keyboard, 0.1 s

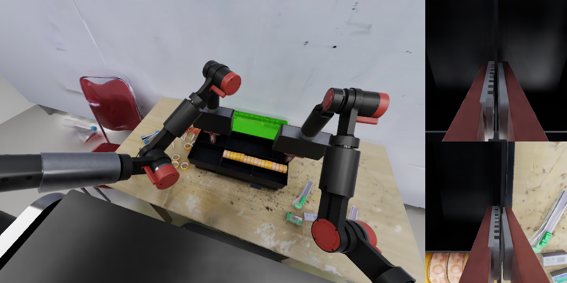R 264 525 337, 4 99 13, 95 0 -31, 2. L -5 535 437, 0 100 0, 95 0 -31, 2. Base. Head 18 52. Camera 660, -1 78 62, 100 1 0

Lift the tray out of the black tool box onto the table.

R> a2 s5 x2 L> a2 s6 x2
